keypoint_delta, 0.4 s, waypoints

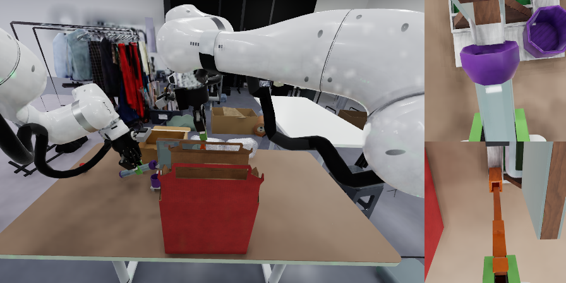R -13 280 539, 19 98 1, -1 -1 100, 12. L -268 476 590, 38 93 0, 1 0 -100, 27. Camera 532, 3 49 87, 100 -6 0

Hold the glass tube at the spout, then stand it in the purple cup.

R501524499498500512498500488 L499500500500500526501500472
